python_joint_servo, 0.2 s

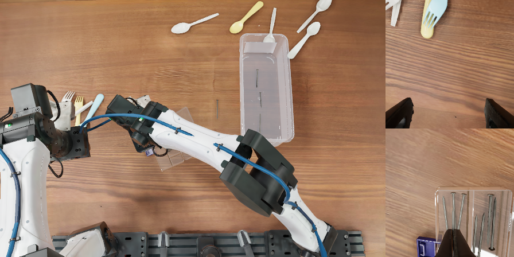R joints 58 131 103 -50 8 32, 287 140 45, 22 9 -97, 39 -92 1, 1. L joints 16 75 57 -63 1 8, 228 315 146, 15 3 -99, 16 -99 0, 60. Camera 33 31 901, 30 0 -95, -2 -100 -1
right.servo_j([1.004, 2.294, 1.790, -0.873, 0.143, 0.565])
right.gripper.move(0.001)
left.servo_j([0.275, 1.300, 0.991, -1.106, 0.019, 0.144])
left.gripper.move(0.060)

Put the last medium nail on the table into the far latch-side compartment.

right.servo_j([1.004, 2.283, 1.788, -0.870, 0.145, 0.570])
right.gripper.move(0.000)
